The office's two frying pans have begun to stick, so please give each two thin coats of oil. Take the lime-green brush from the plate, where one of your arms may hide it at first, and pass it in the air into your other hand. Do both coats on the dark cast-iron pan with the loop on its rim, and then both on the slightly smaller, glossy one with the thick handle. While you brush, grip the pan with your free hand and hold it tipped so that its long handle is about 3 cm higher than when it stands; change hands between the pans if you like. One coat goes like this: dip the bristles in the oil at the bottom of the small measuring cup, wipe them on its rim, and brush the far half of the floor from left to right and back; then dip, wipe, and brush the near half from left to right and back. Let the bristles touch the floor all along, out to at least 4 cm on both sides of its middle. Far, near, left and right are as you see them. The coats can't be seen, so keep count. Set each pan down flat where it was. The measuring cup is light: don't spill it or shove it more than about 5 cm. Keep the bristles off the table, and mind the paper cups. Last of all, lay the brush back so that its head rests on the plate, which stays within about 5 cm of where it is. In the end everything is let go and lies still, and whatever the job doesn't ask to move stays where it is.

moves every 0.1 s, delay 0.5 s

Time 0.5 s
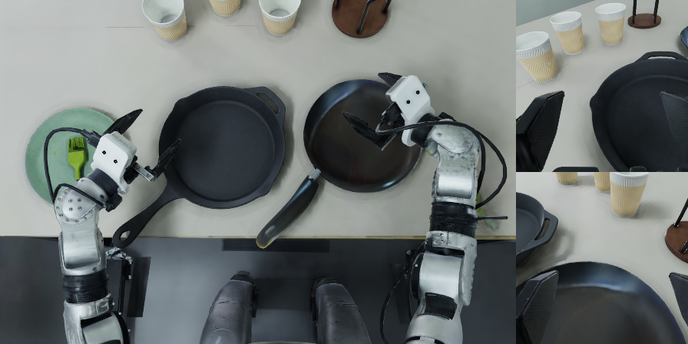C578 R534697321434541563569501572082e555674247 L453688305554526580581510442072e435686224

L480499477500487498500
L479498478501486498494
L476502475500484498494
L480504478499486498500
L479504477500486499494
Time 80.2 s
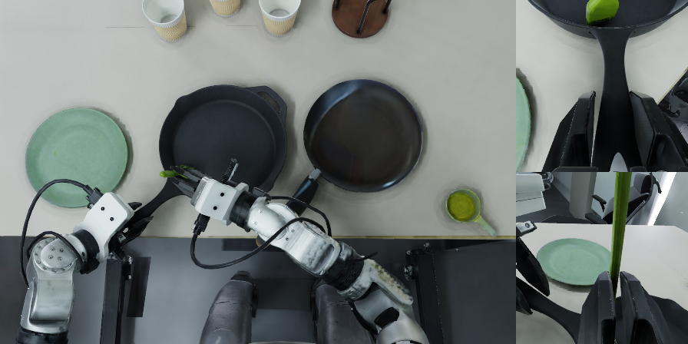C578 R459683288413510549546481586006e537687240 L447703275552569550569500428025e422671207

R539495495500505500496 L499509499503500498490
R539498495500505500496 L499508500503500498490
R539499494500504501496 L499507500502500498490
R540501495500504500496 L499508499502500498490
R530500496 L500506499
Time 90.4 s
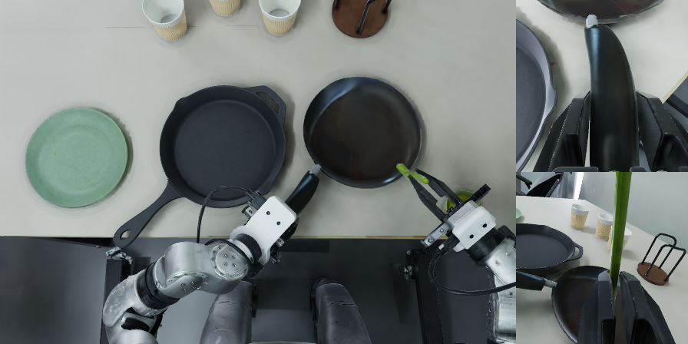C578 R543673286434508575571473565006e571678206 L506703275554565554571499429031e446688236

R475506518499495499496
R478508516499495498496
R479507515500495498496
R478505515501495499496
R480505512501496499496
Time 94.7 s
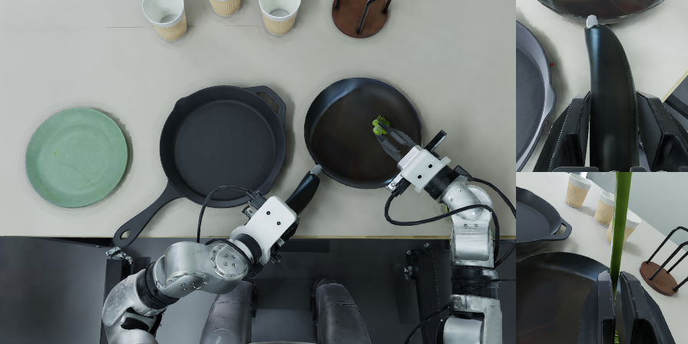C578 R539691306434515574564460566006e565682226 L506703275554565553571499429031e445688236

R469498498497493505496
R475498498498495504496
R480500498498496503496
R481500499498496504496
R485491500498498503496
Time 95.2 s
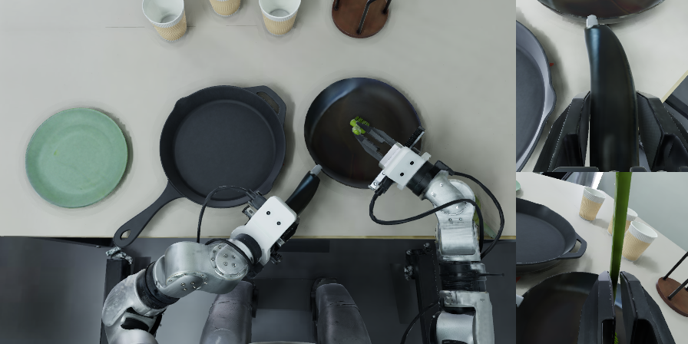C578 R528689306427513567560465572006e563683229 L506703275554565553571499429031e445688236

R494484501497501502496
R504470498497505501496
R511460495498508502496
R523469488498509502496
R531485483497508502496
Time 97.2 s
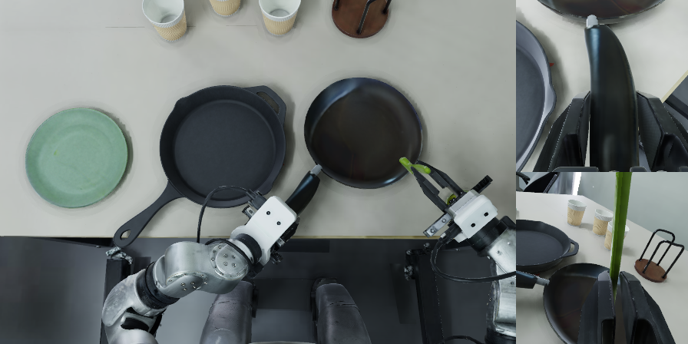C578 R549675286437510577574475563006e571679205 L506703275554565553571499429031e445688236

R531503485499506501496
R526502487499505501496
R522502489498504501496
R518502491498504501496
R516502493498504501496
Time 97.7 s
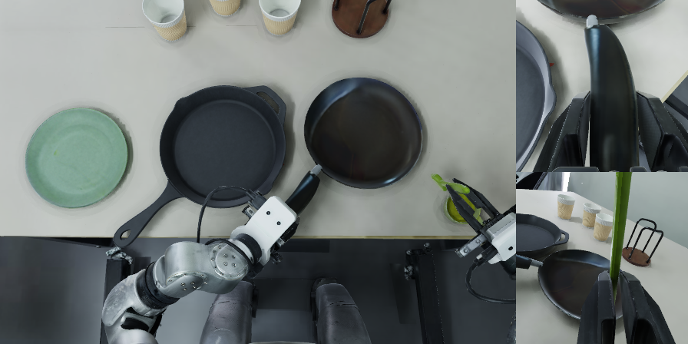C578 R562676279443510581578476558006e571677199 L506703275554565553571499429031e445688236

R514502494499503501496
R514503493499503501496
R514503493499503500496
R513502493498503500496
R513503494498503501496
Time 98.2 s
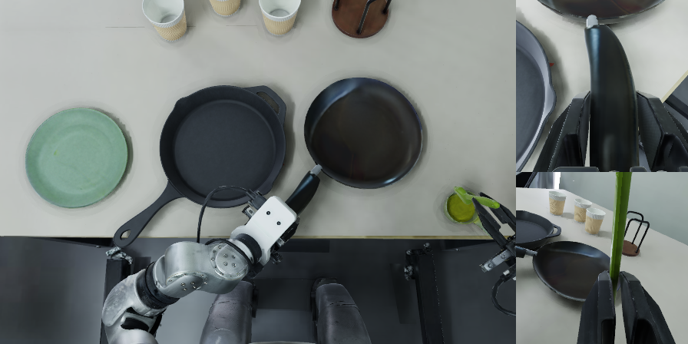C578 R569676276446510584580477555006e571677197 L506703275554565553571499429031e445688236

R510502495498503501496
R508502496
R506501497
R505501497
R505502497
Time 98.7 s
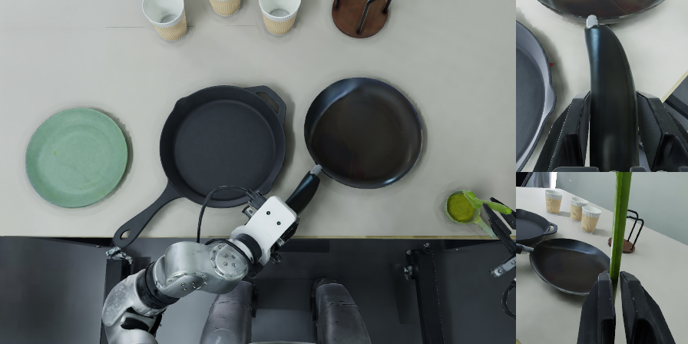C578 R572677274447510584581477554006e571676196 L506703275554565553571499429031e445688236

R505502498
R504501499
R503501499
hold
hold
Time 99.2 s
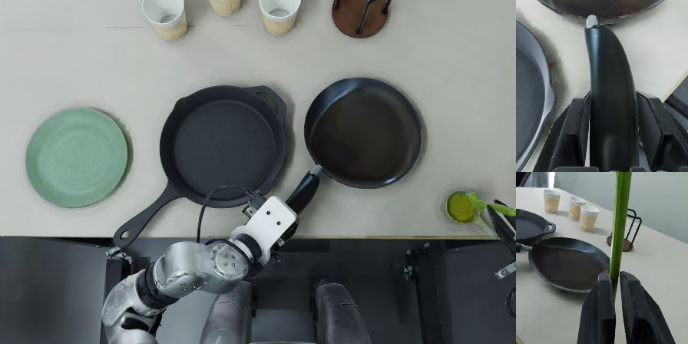C578 R573677273448510585582478553006e571676196 L506703275554565553571499429031e445688236

hold
hold
R500509500
R500518500
R499528500
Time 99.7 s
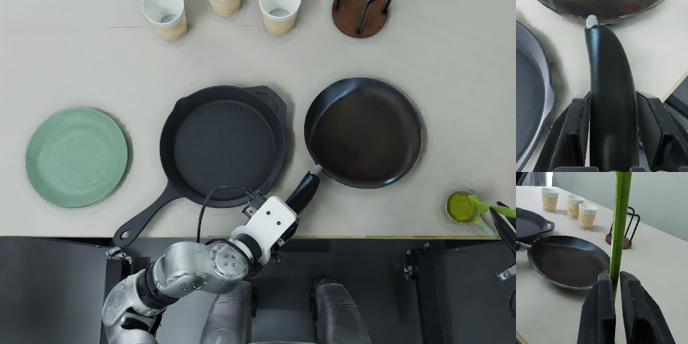C578 R574677273449511585583478552006e571677196 L506703275554565553571499429031e445688236

R498534500
R495527498
R492518496
R490509495
R489505495
R488499495
R488495495
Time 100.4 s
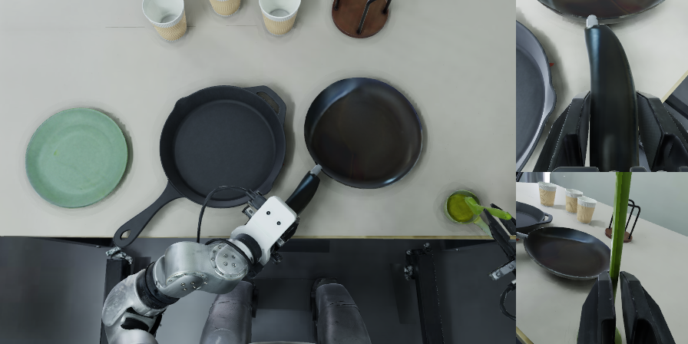C578 R575686273450510586584479551006e569680197 L506703275554565553571499429031e445688236

R489492495
R490490496
R490491496
R490492496
R491493496
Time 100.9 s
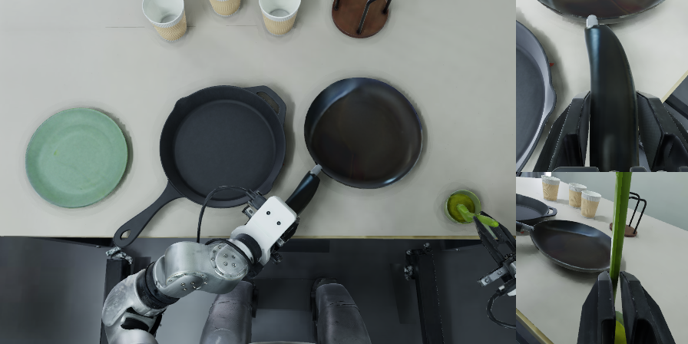C578 R572688270450512586583478552006e567680194 L506703275554565553571499429031e445688236

R492493496
R493494496
R493494497
R494493498
R496491498
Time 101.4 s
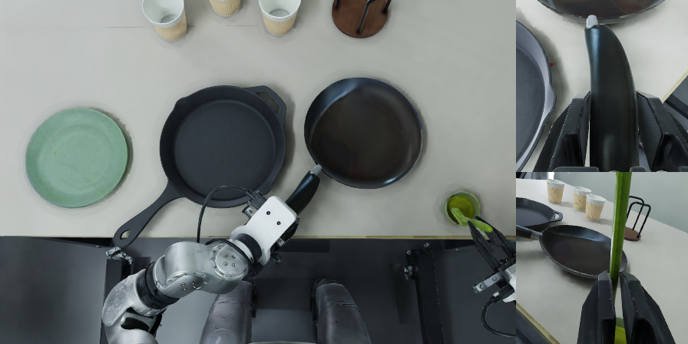C578 R568684269449512585583478552006e566679191 L506703275554565553571499429031e445688236

R493484501
R489477504500497501496
R476481510500494501496
R467489515500492502496
R464495516500491502496
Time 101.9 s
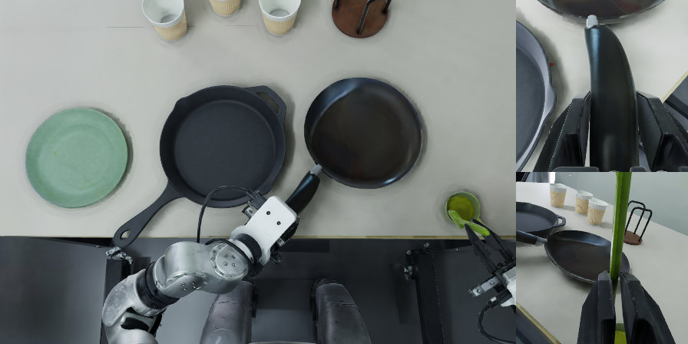C578 R567682267449511586583478552006e567677189 L506703275554565553571499429031e445688236

R463499517499491502496
R462501518499491501496
R460503519499490501496
R470505513498492500496
R471505512498493500496
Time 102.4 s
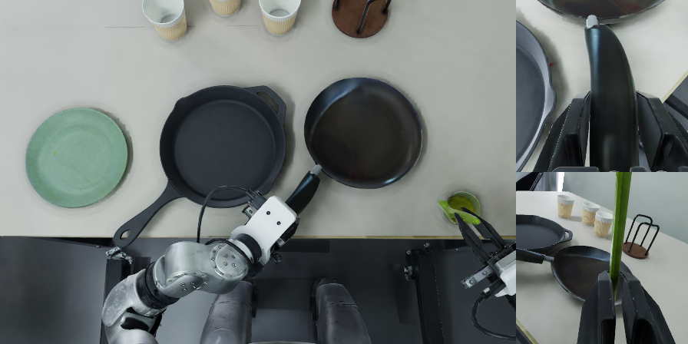C578 R558674272443510582579478558006e569676191 L506703275554565553571499429031e445688236

R467504515498492500496
R461502518499490501496
R471504512499493500496
R473507513498493500496
R469506516498492501496
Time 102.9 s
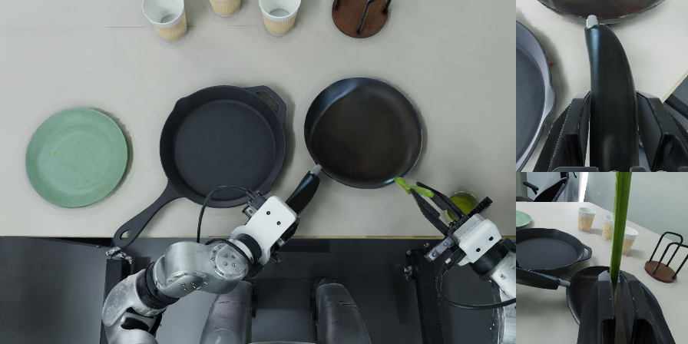C578 R544674280434509574572480567006e571678201 L506703275554565553571499429031e445688236

R463505520499491501496
R468520516498489501496
R474532513498488501496
R484527507499491500496
R491523502500493499496
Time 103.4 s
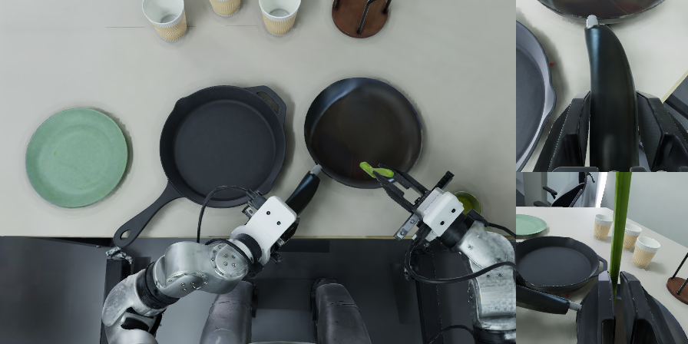C578 R530673288425508565563481575006e570680212 L506703275554565553571499429031e445688236

R495520500501493500496
R503514499503497498496
R511509499504501495496
R521504496506504492496
R529502498507507490496
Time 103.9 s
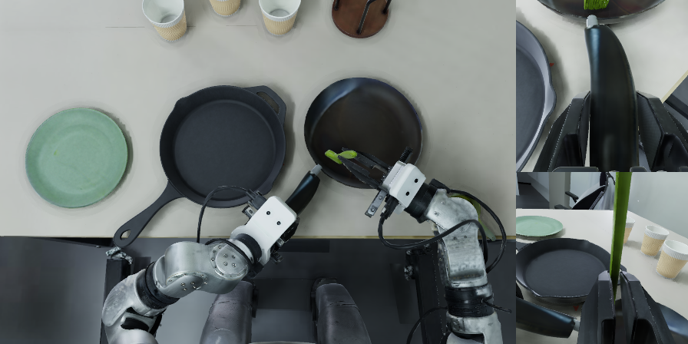C578 R522683293417508556554485583006e566683221 L506703275554565553571499429031e445688236

R533502498507508489496
R533502499508508489496
R528502500507507491496
R523502500506505492496
R504498501503500497496
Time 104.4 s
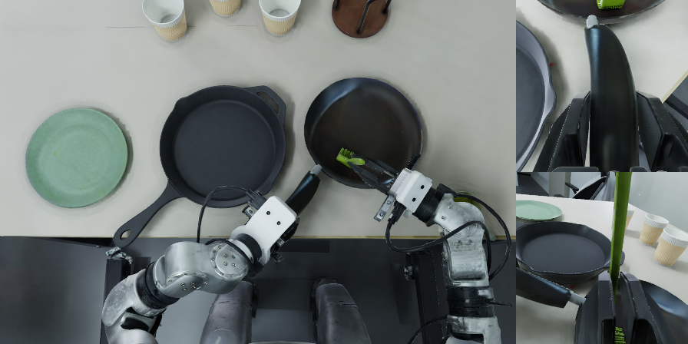C578 R530688292420512559555478580006e566684219 L506703275554565553571499429031e445688236

R487496501501496502496
R470493502498492506496
R460492501496490510496
R456491502495489511496
R455492502494489511496
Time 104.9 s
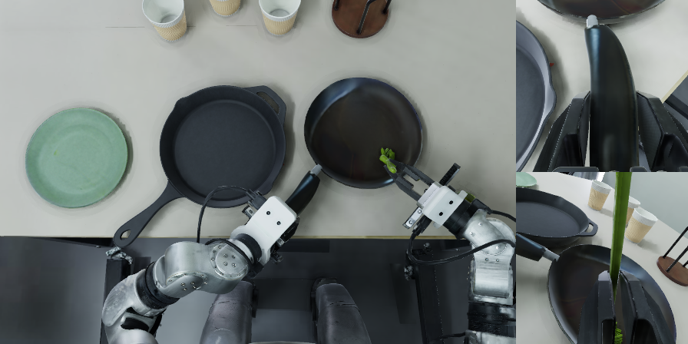C578 R542690291428517568560466572006e569682215 L506703275554565553571499429031e445688236

R460493501495490509496
R465495500496491508496
R477489499498495505496
R485482499500499502496
R495469497501503500496
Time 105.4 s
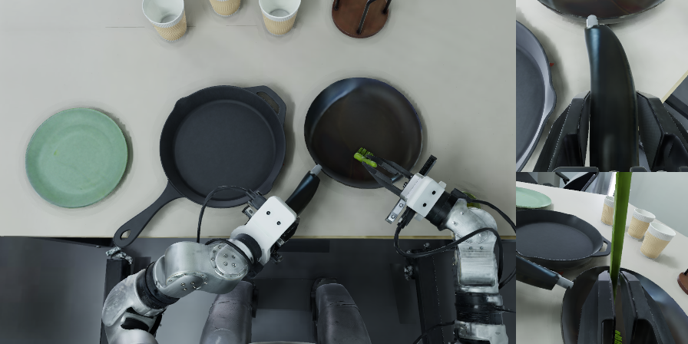C578 R529687293420511558555477580006e567683218 L506703275554565553571499429031e445688236

R501460495502507500496
R514467490502508500496
R524478486502508500496
R523486489502506500496
R524489490503506500496
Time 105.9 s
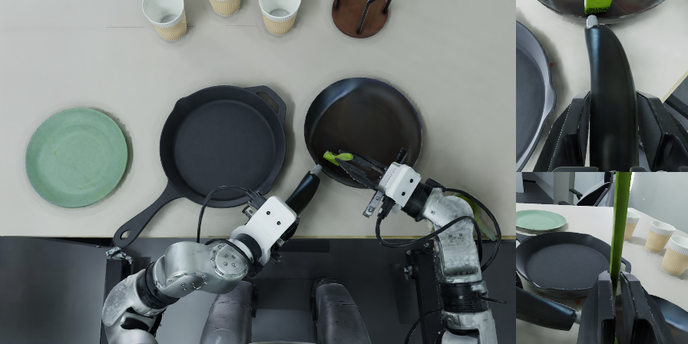C578 R522683293418509556554484583006e566683220 L506703275554565553571499429031e445688236

R528494488503506499496
R533497486502506499496
R534494487504506499496e499500480
R536495487504507499496e497501481
R537497488503508499496
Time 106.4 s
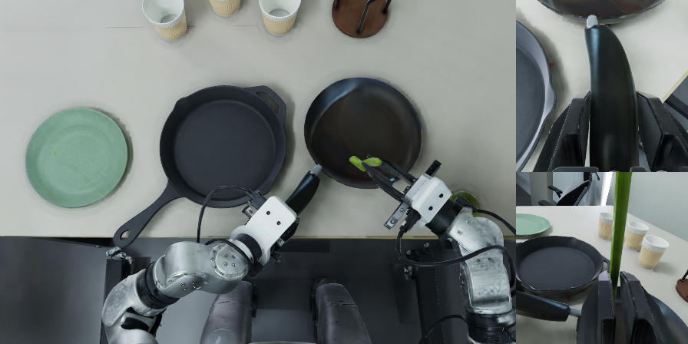C578 R532675288426510566565483574006e571680212 L506703275554565553571499429031e445688236

R538499488502507498496
R538499488502507499496
R538500487502508499496
R524499492502505500496
R520499493502504500496
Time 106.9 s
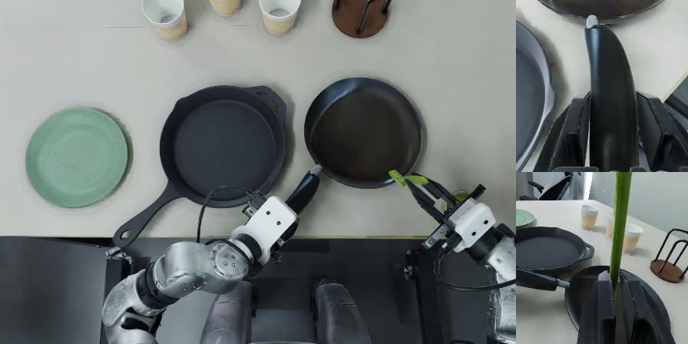C578 R548676282434511575572482567006e571678203 L506703275554565553571499429031e445688236

R520500493502504500496
R522500492502504500496
R519500493501504500496
R515501494501503500496
R511501495
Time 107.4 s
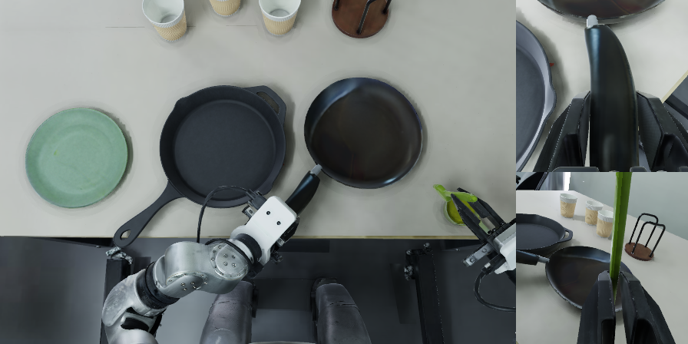C578 R562676277442512580578480559006e571677197 L506703275554565554571499429031e445688236

R509500496501502500496
R508501497
R507501497
R507501497501502500496
R507500497
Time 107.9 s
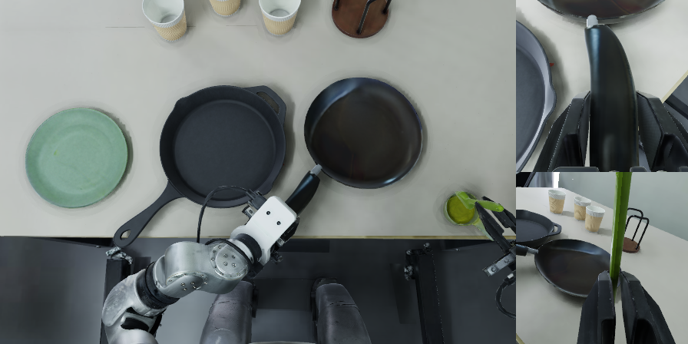C578 R570677274446511584581479555006e571677196 L506703275554565554571499429031e445688236

R504500498
R502501499
hold
hold
hold
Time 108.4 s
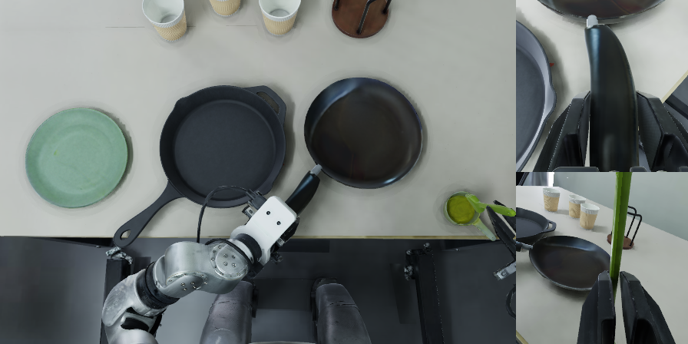C578 R574677273449511585583478552006e571677196 L506703275554565554571499429031e445688236

hold
R499509499
R499519499
R499529499
R499533499
R496525497
R493517496
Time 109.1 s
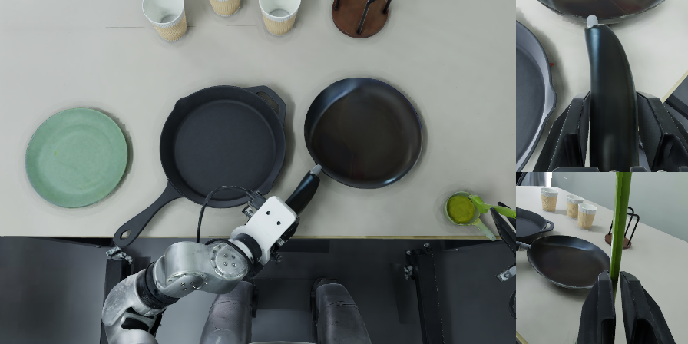C578 R574677273449510586583478552006e570678196 L506703275554565554571499429031e445688236

R491508495
R490505495
R490499495
R490495496
R490492496
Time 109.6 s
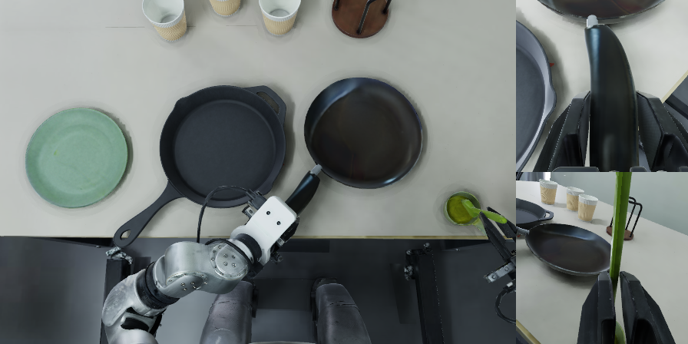C578 R574687272450510586583478551006e567681197 L506703275554565554571499429031e445688236

R491490496
R491490495
R491492495
R492492496
R493493496
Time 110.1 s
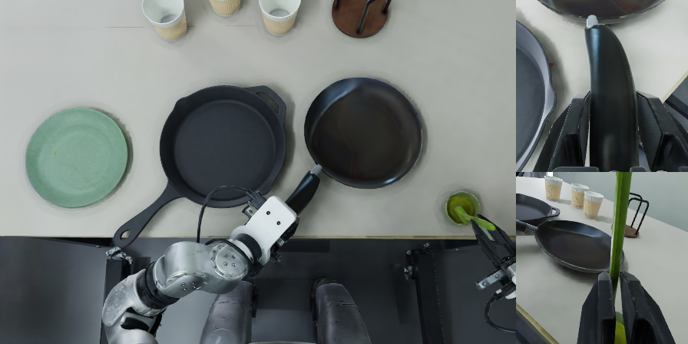C578 R571687270449511586583478552006e566681193 L506703275554565554571499429031e445688236

R494493497
R494494497
R495493498
R496492498
R493484502
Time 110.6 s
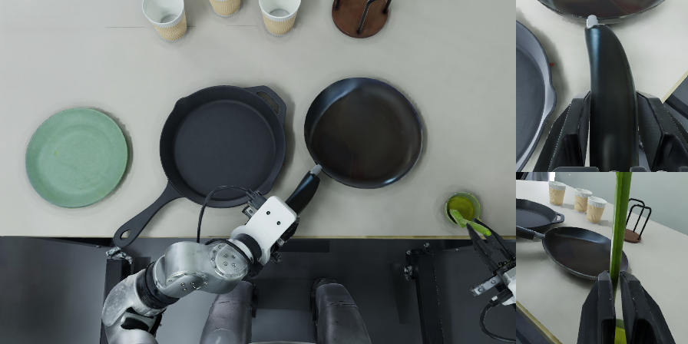C578 R568684268449511585582477552006e565680190 L506703275554565554571499429031e445688236

R490477505499498500496
R479481514500496500496
R472489520500495500496
R468496522500494500496
R467501522499494499496
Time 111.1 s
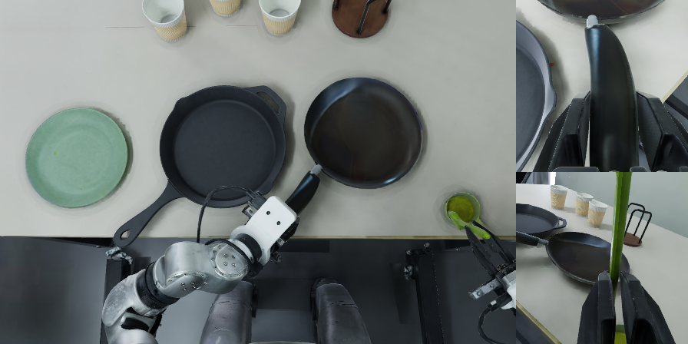C578 R566680267450510586583478551006e566678189 L506703275554565554571499429031e445688236

R466504524499494499496
R465505525499493499496
R475506516498495499496
R475506516498495499496
R472505520499495498496
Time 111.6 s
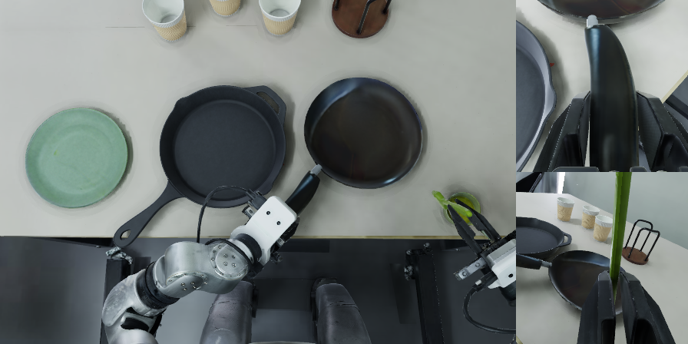C578 R556674275444509582579476557006e569677194 L506703275554565554571499429031e445688236

R466503525500494498496
R477507517499496498496
R477508517498496498496
R473506520499495499496
R466504525500494499496
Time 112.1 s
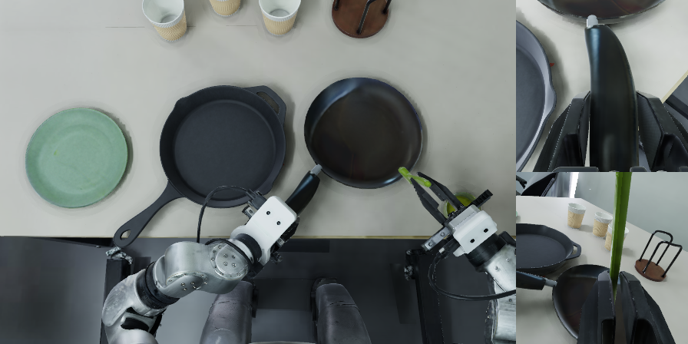C578 R543673285437508577573474563006e570680204 L506703275554565554571499429031e445688236

R476506517499496499496
R476509517499496498496
R472508520499495498496
R468506524500494498496
R475520518500493498496
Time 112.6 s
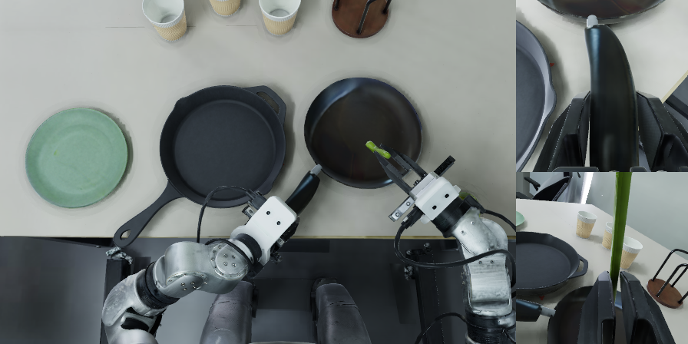C578 R531673295431508572568472568006e569681217 L506703275554565554571499429031e445688236

R481533513501492498496
R487529507502493498496
R492522503502494497496
R495519500502495498496
R503513500502498497496
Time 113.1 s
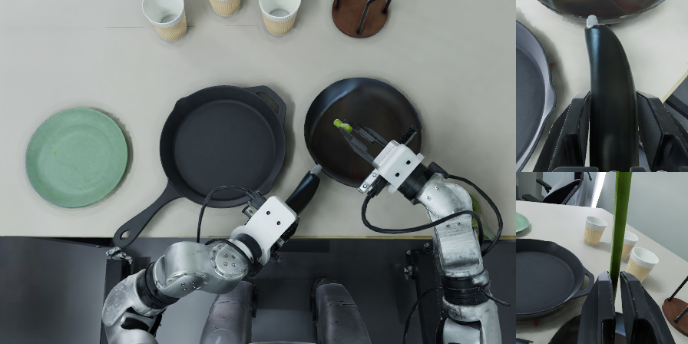C578 R520677304426509566562473573006e564683227 L506703275554565554571499429031e445688236

R511507500502501496496
R523502500503505495496
R533501501503508494496
R538501503503509493496
R538501504503509493496
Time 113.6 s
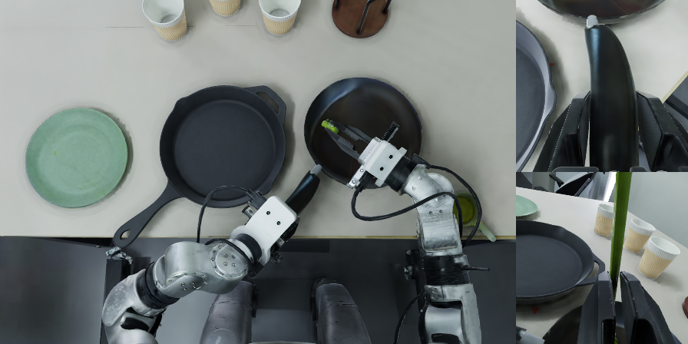C578 R519689305422511562558471577006e561684230 L506703275554565554571499429031e445688236

R532501503503508495496
R526501502503506496496
R505498502502501498496
R487496501501497500496
R468494500500492503496
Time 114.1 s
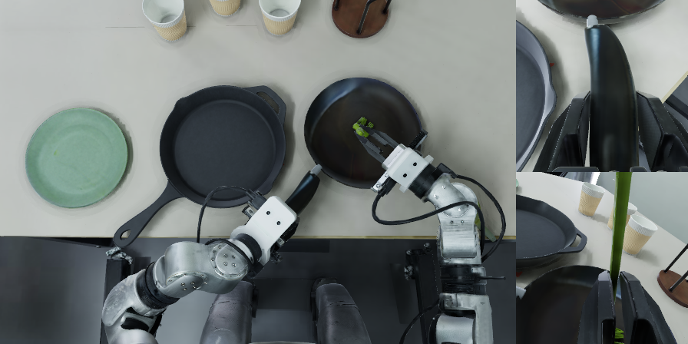C578 R534691305431516571563464569006e564684227 L506703275554565554571499429031e445688236

R456492499500489505496
R467493499500492504496
R467493498499492504496
R461492499499491505496
R467492500500492504496
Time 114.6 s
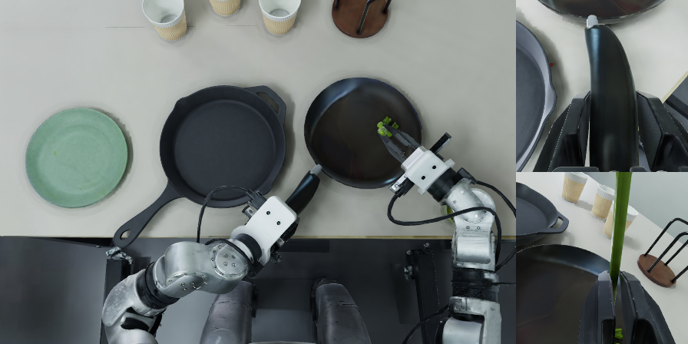C578 R537692305434516573565463567006e564683226 L506703275554565554571499429031e445688236

R473494499500493503496
R474494499500493503496
R478487499500495503496
R486481500500498502496
R495467498500502501496
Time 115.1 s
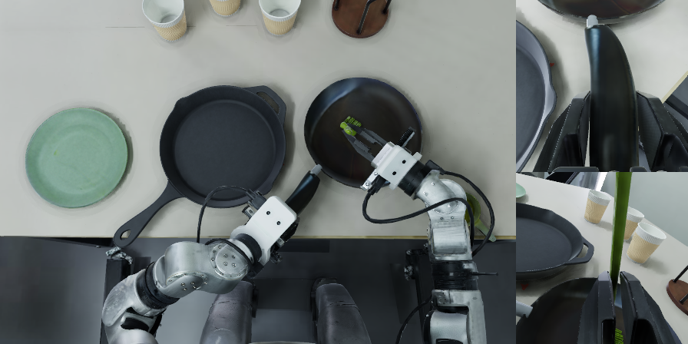C578 R523690305425512565559468574006e561685229 L506703275554565554571499429031e445688236

R500456497500505501496
R512461490500506502496
R521473483500506502496
R517484487500504502496
R518487486502503501496
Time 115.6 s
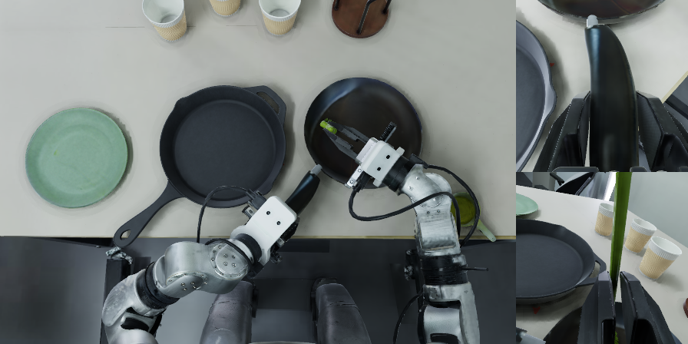C578 R518685305423511563558471576006e561684229 L506703275554565554571499429031e445688236

R524493484501504501496
R530496480501504501496
R529492480502504501496
R530492480503504501496
R530492481503504501496
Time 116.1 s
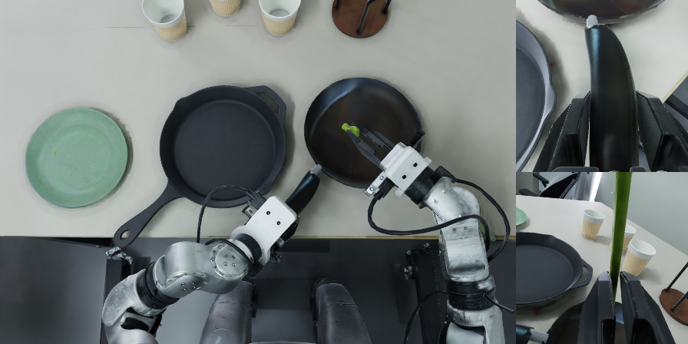C578 R527676300429511570566474571006e567682223 L506703275554565554571499429031e445688236

R531493481503504501496
R532493481502504501496
R533495481501505501496
R534496482501505501496
R535497481501505501496e497499484
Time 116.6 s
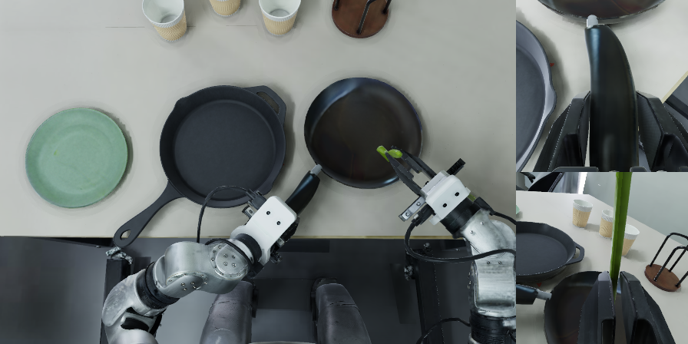C578 R542677291436512576572476565006e570680211 L506703275554565554571499429031e445688236

R535497482501505501496
R532498483501505501496
R526499485501504500496
R521499488501503501496
R517499490500503501496
